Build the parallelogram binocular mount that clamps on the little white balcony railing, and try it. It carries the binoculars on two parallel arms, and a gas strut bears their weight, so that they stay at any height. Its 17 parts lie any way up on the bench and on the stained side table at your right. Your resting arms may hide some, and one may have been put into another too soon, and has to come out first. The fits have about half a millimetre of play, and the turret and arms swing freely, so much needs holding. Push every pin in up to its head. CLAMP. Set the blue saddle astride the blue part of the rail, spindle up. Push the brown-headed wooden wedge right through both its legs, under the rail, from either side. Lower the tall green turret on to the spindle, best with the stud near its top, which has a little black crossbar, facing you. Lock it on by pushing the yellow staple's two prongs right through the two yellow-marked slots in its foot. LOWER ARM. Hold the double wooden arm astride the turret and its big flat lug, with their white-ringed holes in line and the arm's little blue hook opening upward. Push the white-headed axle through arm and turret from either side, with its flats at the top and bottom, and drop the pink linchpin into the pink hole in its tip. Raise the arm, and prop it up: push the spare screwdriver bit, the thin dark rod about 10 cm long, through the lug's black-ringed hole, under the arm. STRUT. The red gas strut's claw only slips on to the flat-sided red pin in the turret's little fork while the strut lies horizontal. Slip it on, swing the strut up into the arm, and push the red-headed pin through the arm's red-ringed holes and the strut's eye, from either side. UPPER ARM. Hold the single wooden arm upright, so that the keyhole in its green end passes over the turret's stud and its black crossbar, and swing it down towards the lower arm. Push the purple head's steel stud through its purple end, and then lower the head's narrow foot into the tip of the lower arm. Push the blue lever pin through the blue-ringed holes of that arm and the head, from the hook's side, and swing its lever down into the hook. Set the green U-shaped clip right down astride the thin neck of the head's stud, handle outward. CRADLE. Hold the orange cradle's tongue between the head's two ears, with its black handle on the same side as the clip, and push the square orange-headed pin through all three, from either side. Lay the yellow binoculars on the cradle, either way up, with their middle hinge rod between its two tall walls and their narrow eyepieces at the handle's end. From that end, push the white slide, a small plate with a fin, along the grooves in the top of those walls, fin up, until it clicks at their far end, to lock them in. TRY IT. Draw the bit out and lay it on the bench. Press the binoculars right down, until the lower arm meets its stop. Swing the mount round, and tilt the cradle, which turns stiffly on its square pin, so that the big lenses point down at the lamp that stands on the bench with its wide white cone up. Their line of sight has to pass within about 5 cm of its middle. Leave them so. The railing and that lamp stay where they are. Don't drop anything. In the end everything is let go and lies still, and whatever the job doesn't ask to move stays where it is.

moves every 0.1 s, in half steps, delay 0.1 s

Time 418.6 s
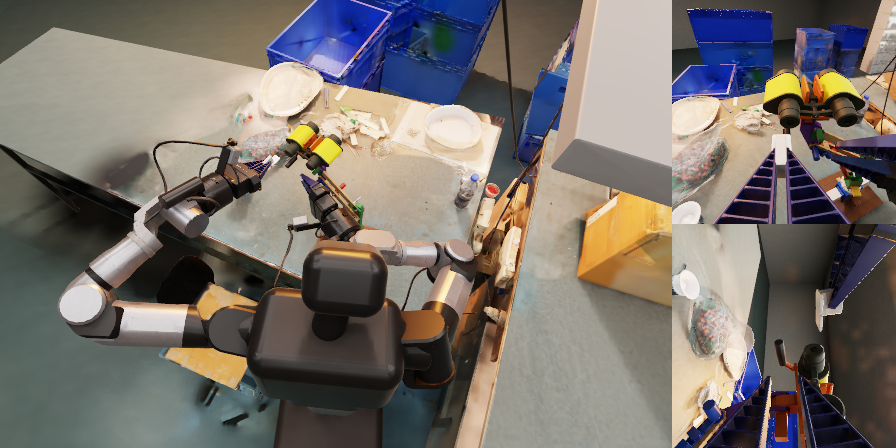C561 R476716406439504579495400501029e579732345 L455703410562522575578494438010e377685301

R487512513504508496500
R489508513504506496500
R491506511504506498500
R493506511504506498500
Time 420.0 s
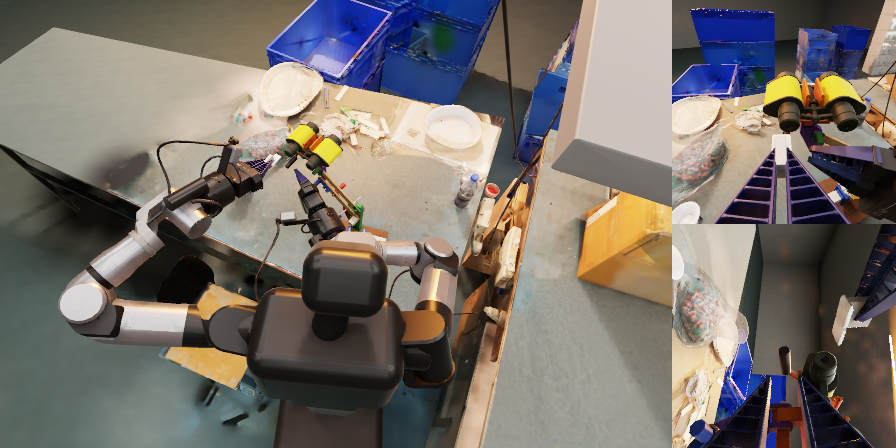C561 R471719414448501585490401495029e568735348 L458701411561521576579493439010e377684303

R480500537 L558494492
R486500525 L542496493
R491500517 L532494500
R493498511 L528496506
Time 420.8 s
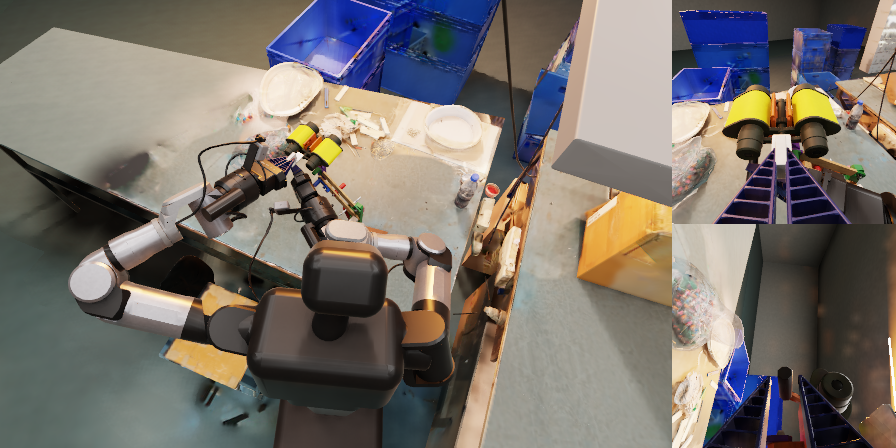C561 R466719422448501586489401494022e563733350 L472699411562522575578495437010e380682313

R498498498500500500485 L511496513
R500498500500500500488 L509496511
R500498500500498500488 L509496511
R500500498500498500488 L507498508
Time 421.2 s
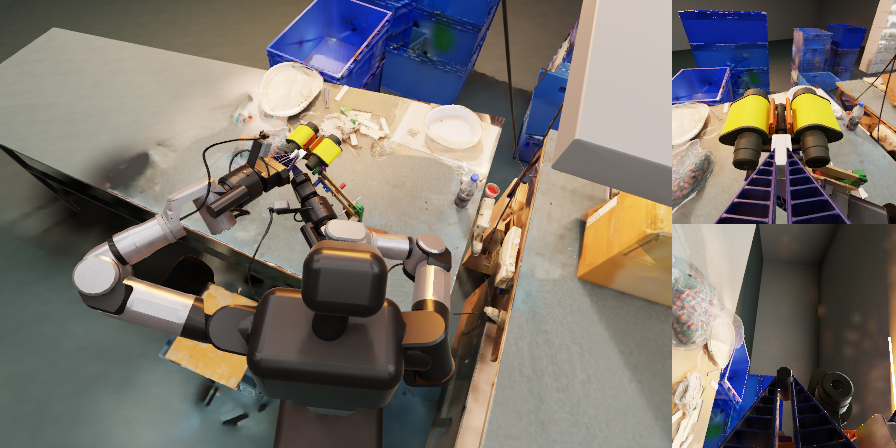C561 R466719422448501586489401494013e563733350 L474699413562522575578495437010e381681316

R500498500 L502498504
hold
hold
hold
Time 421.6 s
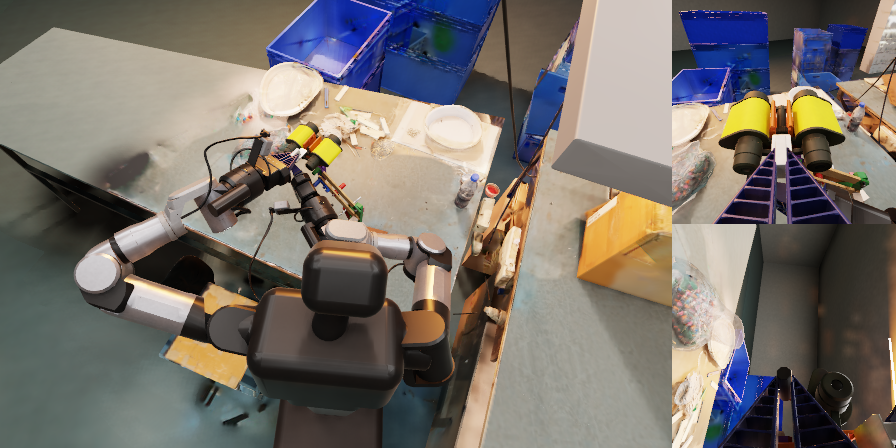C561 R466719422448501585489401494013e563733350 L474699414562522575578495438010e382681317

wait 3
L504502504500498500492
L506504506
L506504506
L504504506
L500504504
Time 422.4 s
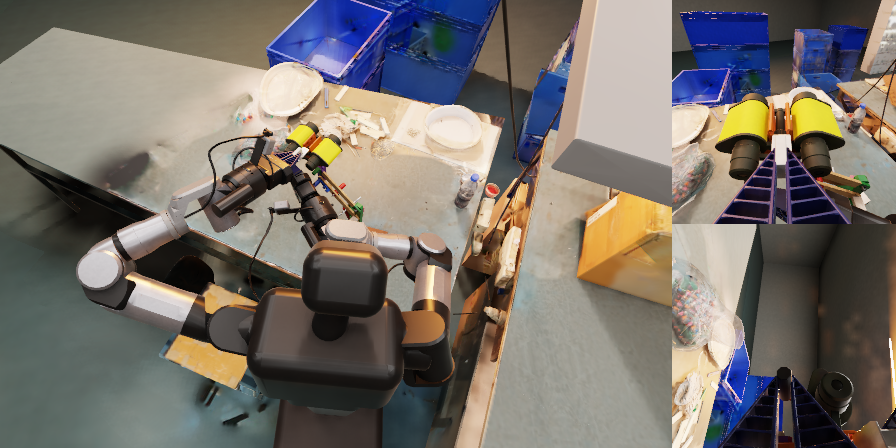C561 R466719422448501585489401494013e563732350 L476699415561522576578495438010e382681319

L500504502
hold
hold
hold
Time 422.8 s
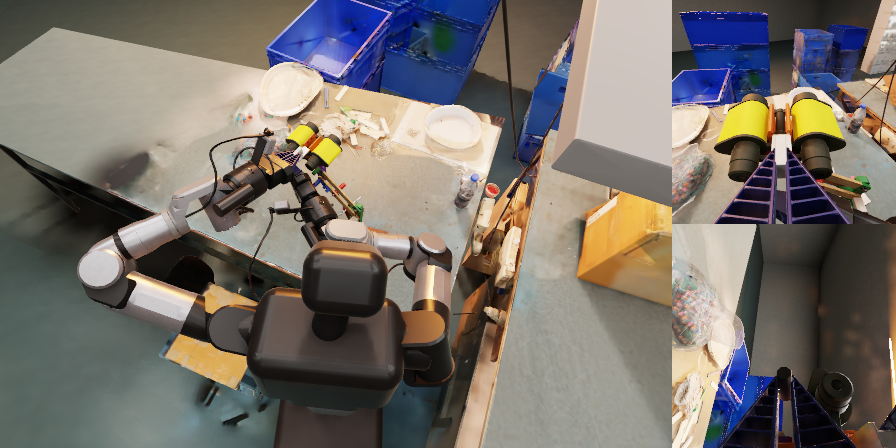C561 R466719422448501585489401494013e563732350 L476699415561522576578495438010e383681319

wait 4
L498500500498498500492
L498500502496498498492
hold
hold
hold
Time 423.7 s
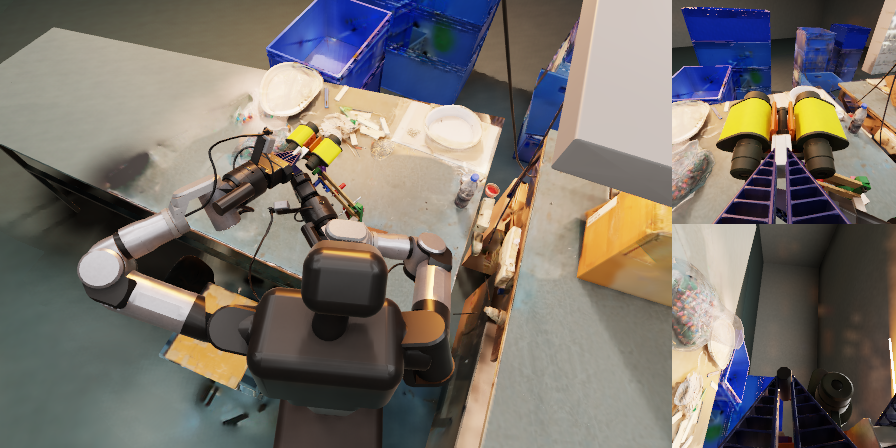C561 R466719422448501585489401494013e563732350 L476699416561523576579494439010e383681319

hold
hold
hold
L502502502
L504500504500502500492
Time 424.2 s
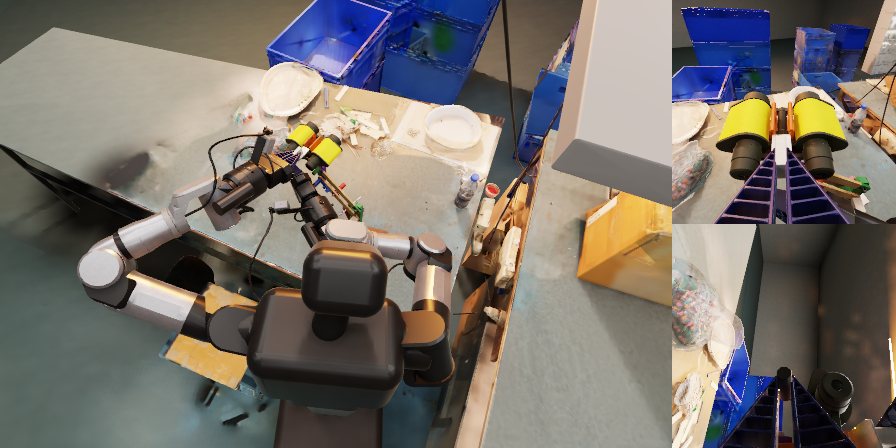C561 R466718422448501585489401494013e563732350 L476699416561523576579494439010e383681320

L507500508
L509500511
R496502496 L505500508
R494504494
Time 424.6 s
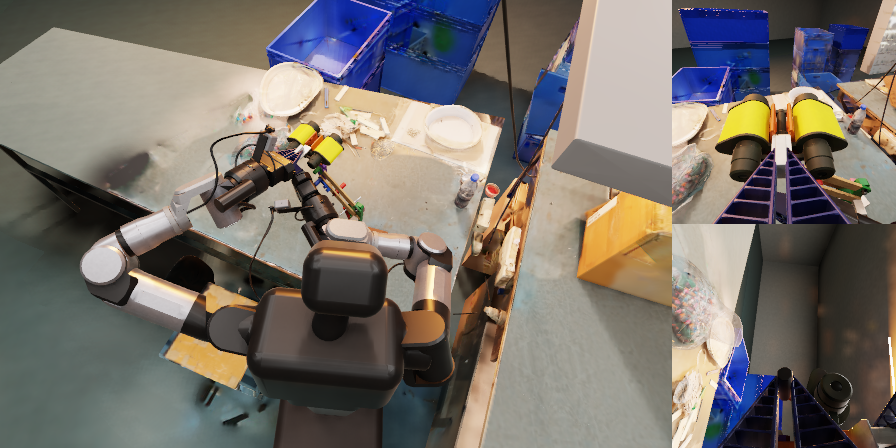C561 R467718423449500586489401494013e563732350 L477699417561523576578494438010e383681321

R494504494
R494504494
R498502498
hold
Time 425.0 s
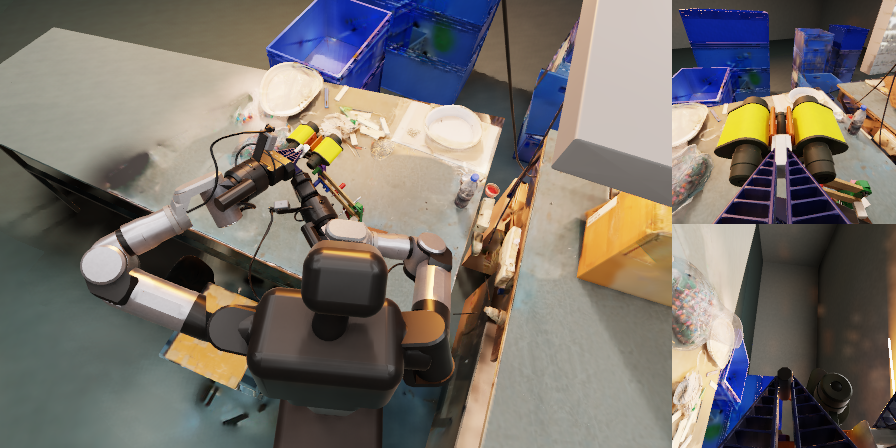C561 R466718422448501586489401494013e563732350 L477699418561522576578494438010e384681321

hold
L500502498
L500500498
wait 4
L500500500498498502492
L502498502498496504492
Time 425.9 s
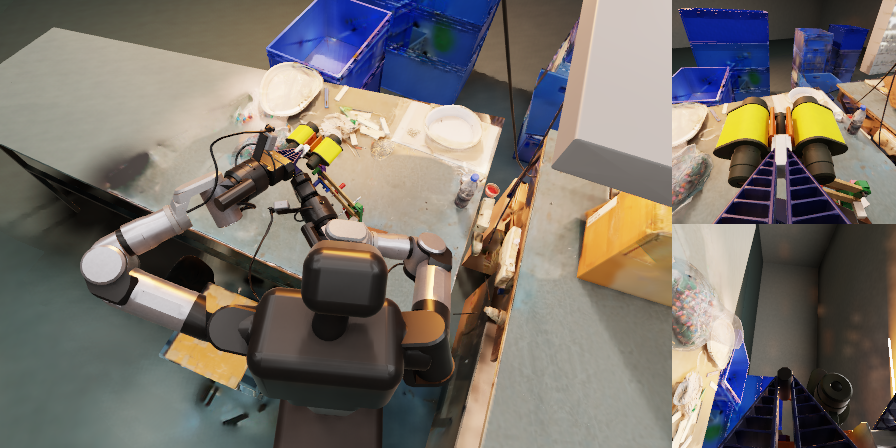C561 R466718422448501585489401494013e563732350 L477699417561523576578494438010e384681322

L506498506
L507498508
L507498510
L509498509
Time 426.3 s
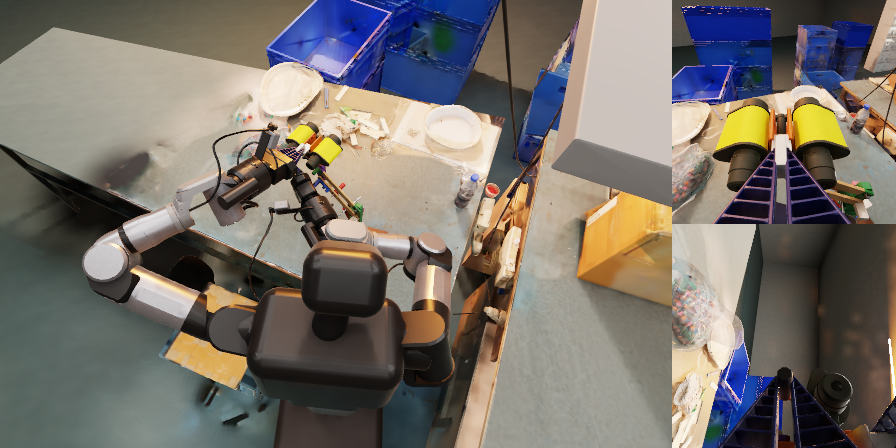C561 R466718422448501585489401494013e563732350 L478698418560524576579495439010e385680323

L506498506
hold
hold
hold
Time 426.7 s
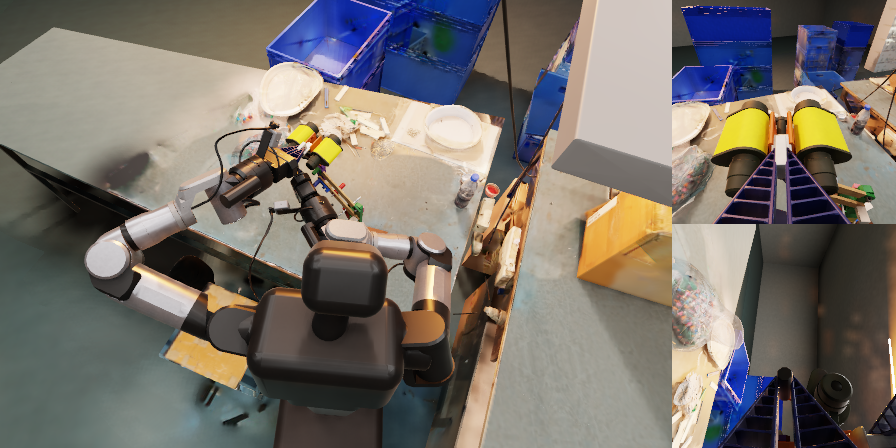C561 R466718422448501585489401494013e563732350 L479698419560524576579495440010e385680324

hold
hold
L502500504
L505498508
L507498508
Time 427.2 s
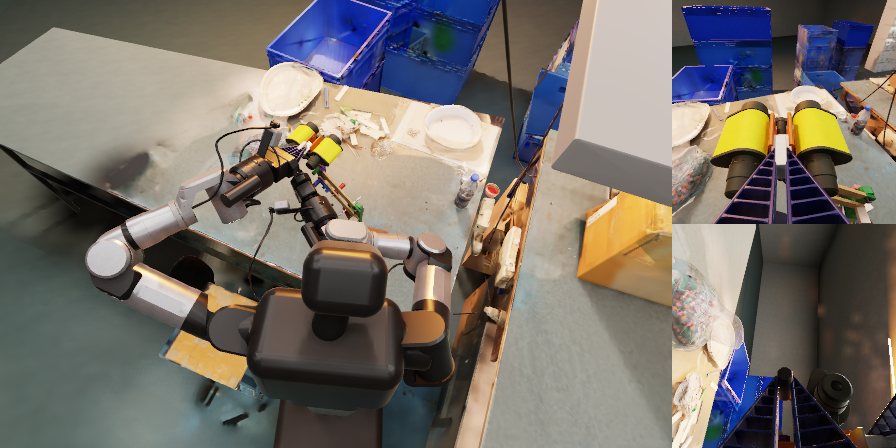C561 R466718422448501585489401494013e563732350 L479698420560524576580494440010e386680325

L505498508
L505498508
L507498508498500500492
L502500506
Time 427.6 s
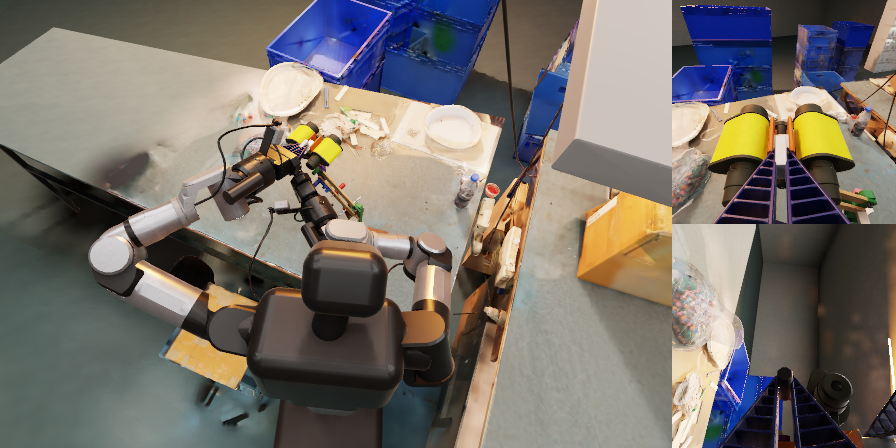C561 R466718422448501585489401494013e563732350 L480698421560525576580494440010e387680327

hold
hold
hold
L504500506
L507498510
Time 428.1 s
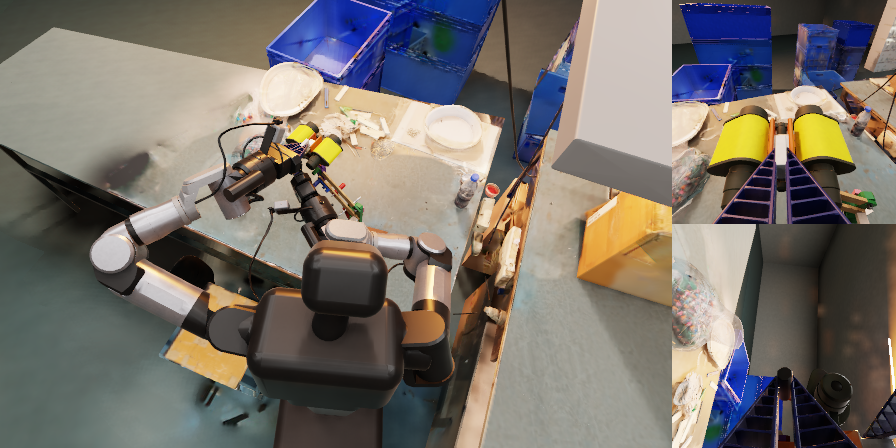C561 R466718422448501585489401494013e563732350 L481698422560525576580494440010e387680328

L509498511
L509500511
L505500508
L504500506
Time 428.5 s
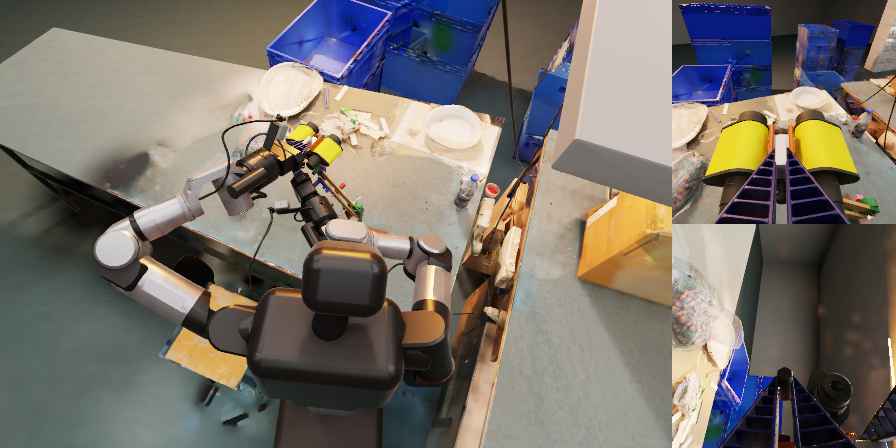C561 R466718422448501585489401494013e563732350 L482698424560525576579494440010e389679330

L505500508
L505500508
L504500506
L502500504
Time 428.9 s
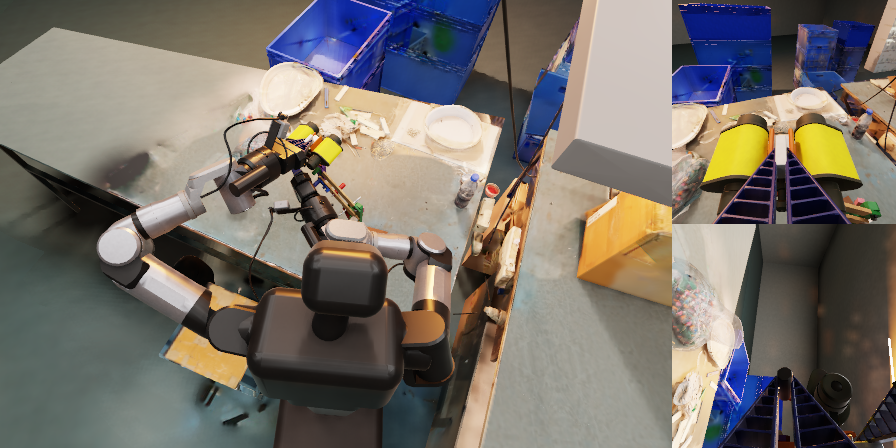C561 R466718422448501586489401494013e563732350 L483698425560525576579494440010e389679331

hold
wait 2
L500500500502502502522
L500500500502502502522
L500498502500500500516
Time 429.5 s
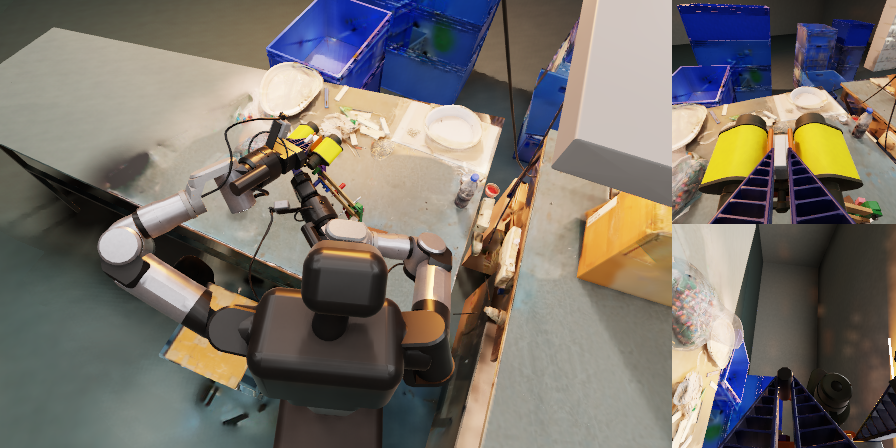C561 R466718422448501585489401494013e563732350 L484698426560525576579494439021e390679331

hold
L498496500
hold
hold
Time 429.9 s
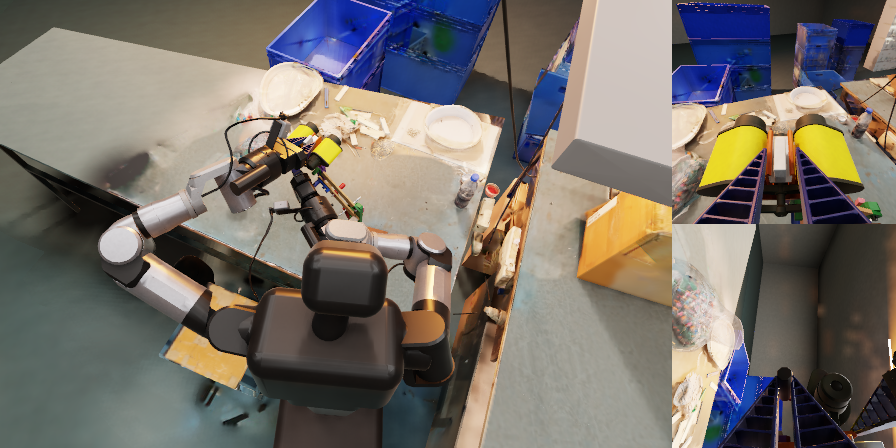C561 R466718422448501585489401494013e563732350 L484698426560525576579494439030e389679331

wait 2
L480492477
L463486454
L469486460
L462498470491504493500
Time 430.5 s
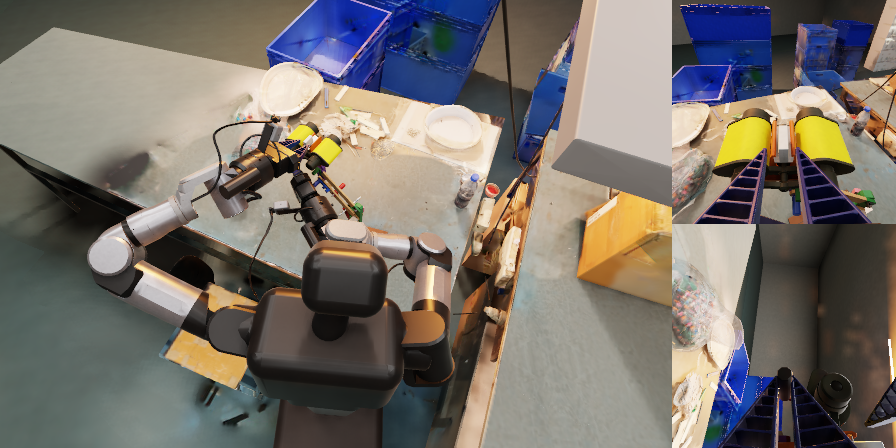C561 R466718422448501585489401494013e563732350 L479696421560525576579494439030e386679325

L442506474483506487500
L439504486485502487500
L446510496483502487500
L462510500487502489500
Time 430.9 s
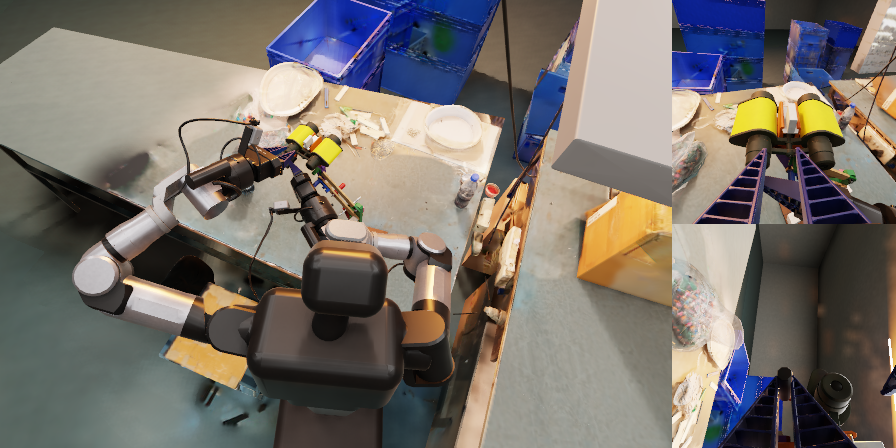C561 R466718422448501585489401494013e563732350 L469696415566528570575482437030e381681316

L452512505485500487500
L466512500487502491500
L466510506492498495500
L468520498483504487500
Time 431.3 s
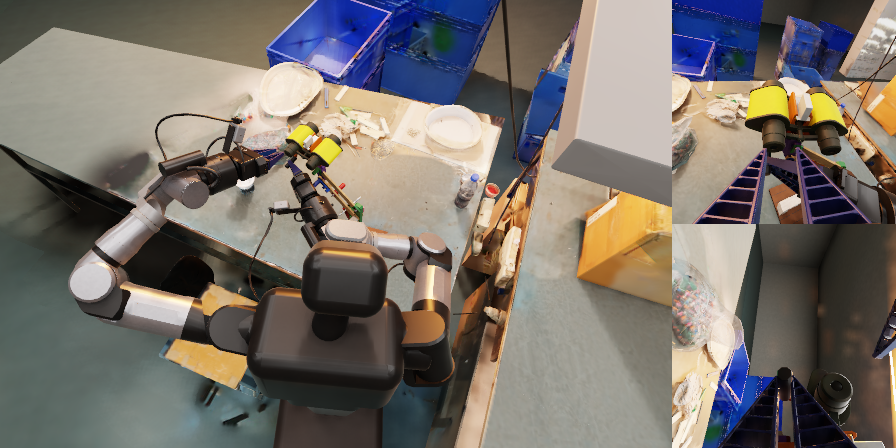C561 R466718422448501585489401494013e563732350 L462698415569529567572472437030e380682312

L456532495472506478500
L472544496468506476500
L495550492468506478500
L509556489468508478496
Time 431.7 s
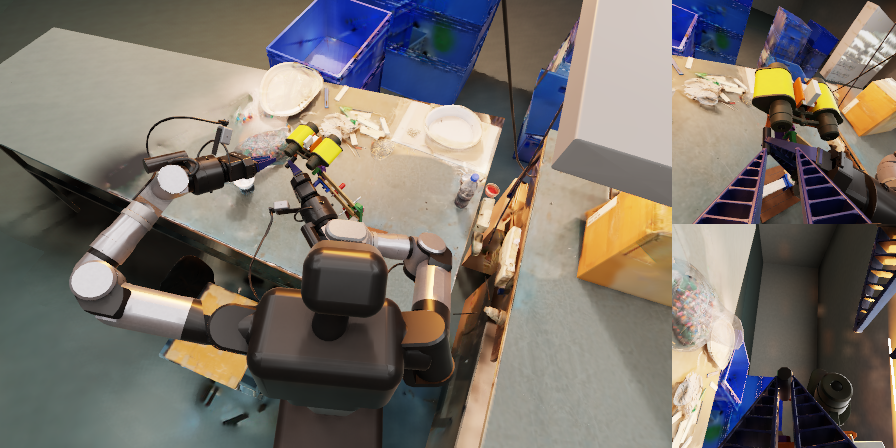C561 R466718422448501585489401494013e563732350 L458704413577529557563450441030e379683313

L511556489468508478500
L511558489468508478500
L511556489468508478500
L511554489468508476500
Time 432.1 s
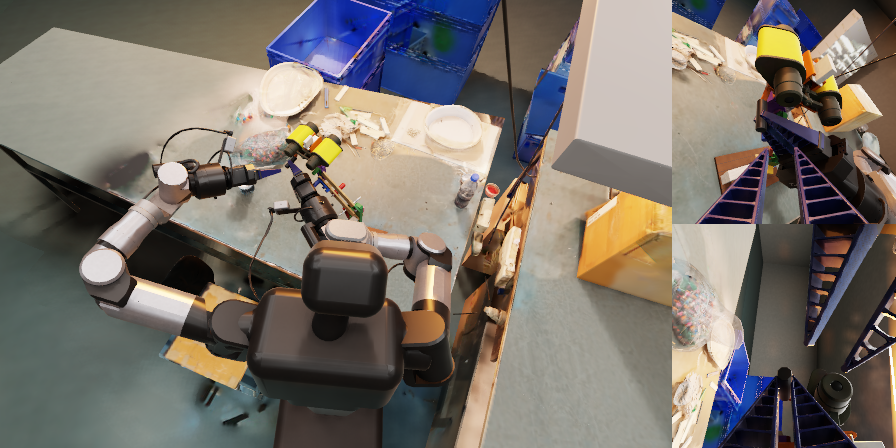C561 R466718422448501585489401494013e563732350 L461714410585527545550429450027e380686318

L511558485466508472500e494572530
L509562485464508470500e496578528
L507558488466508474500
L511552489470508476500
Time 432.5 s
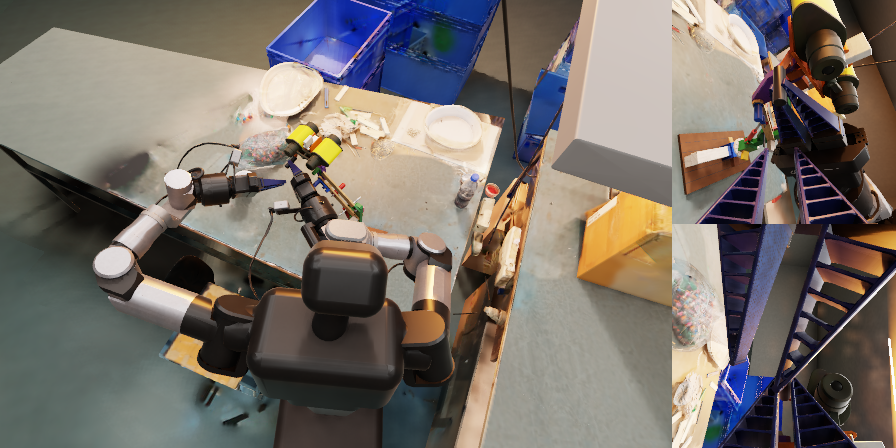C561 R466718422448501585489401494013e563732350 L464725406592520533532412466027e380698324

L513552489470508476500
L515554489468508476500
L517552489468508476500
L533550490475506482500
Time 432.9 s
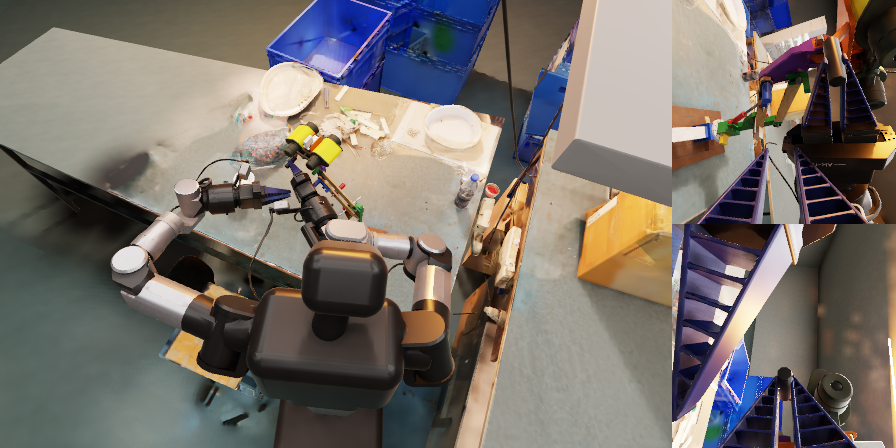C561 R466718422448501585489401494013e563732350 L468735403597509523513402484027e382712329

L548548491479504485500e521578511
L553546488481506487500e525584508
L528524496489502491500
L530524496489502493500
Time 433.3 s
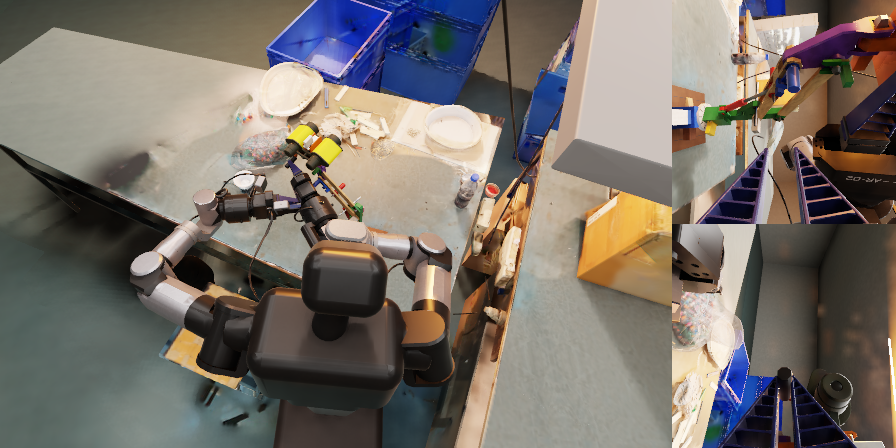C561 R466718422448501585489401494013e563732350 L477744401598502518503400498027e386727332

L546536493487502489500
L555544488485504489500e536572504
L536530494488502493500e530560496
L528518498491500491500
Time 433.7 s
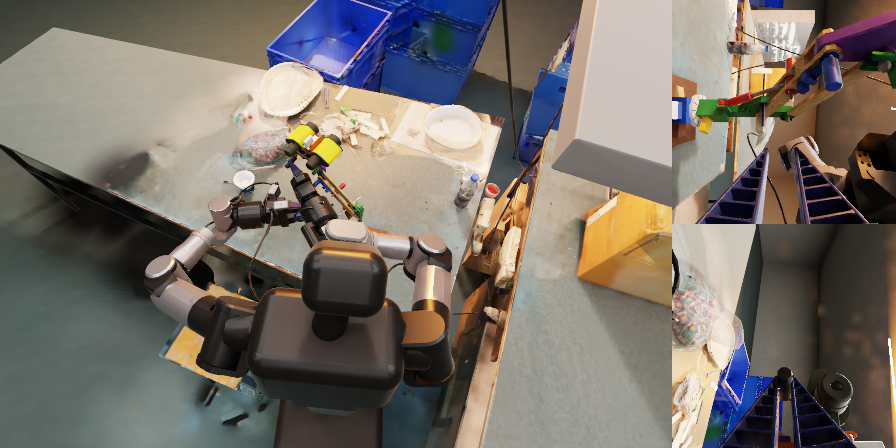C561 R466718422448501585489401494013e563732350 L486750399599497515496400507027e391736333

L528522496491502493500
L528526492492502495500
L522520497494502496500
L518516499494502496500e522530497
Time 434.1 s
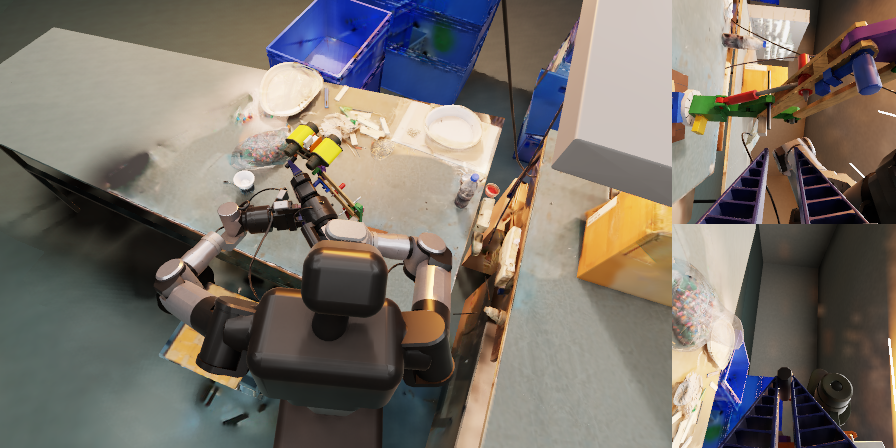C561 R466718422448501585489401494013e563732350 L492754398599493514491401512027e396742333

L514512497e520530495
L510508499496498496500
L510510499
L512512497496500498500
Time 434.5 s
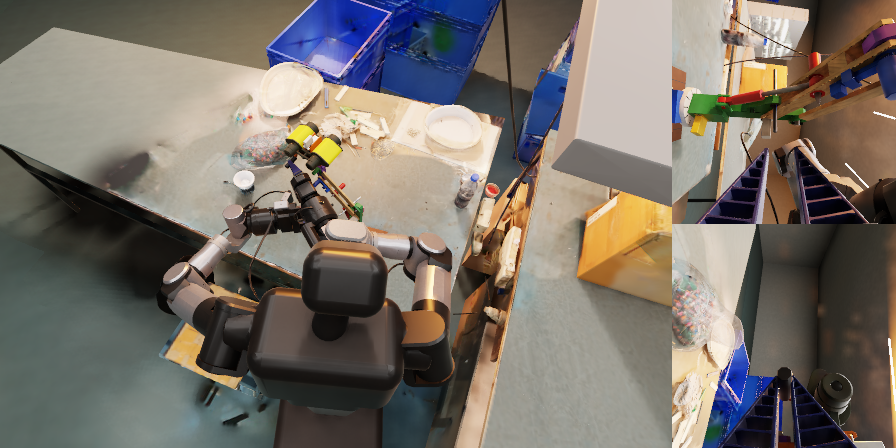C561 R466718422448501585489401494013e563732350 L495756398599491514489402515027e399747333

L512514497494502498500
L508510499
L504504500
hold
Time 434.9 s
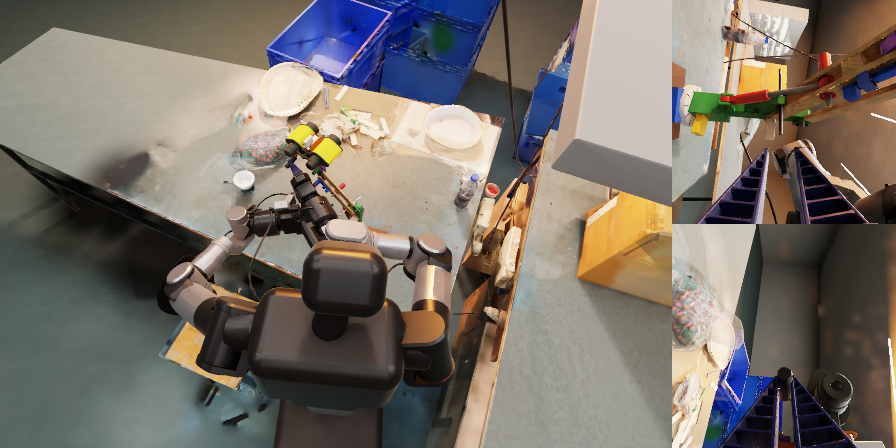C561 R466718422448501585489401494013e563732350 L497757398599491513488402517027e401748333

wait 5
L504502500491502489500
L510502501480502477500
L512504505476502474500
L512506503476502475500
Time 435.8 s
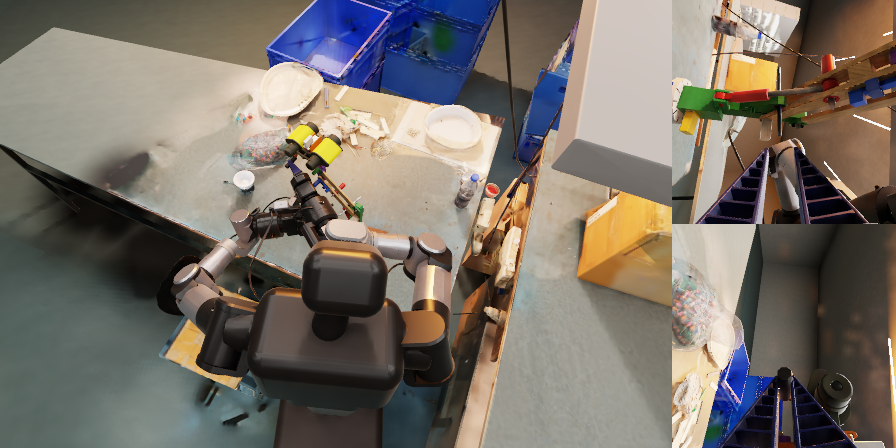C561 R466718422448501585489401494013e563732350 L498757397597481513478406527027e406752334

L516504505478502475500e554540494
L520500505478504475500e560540494
L519498509487500485500
L516496507
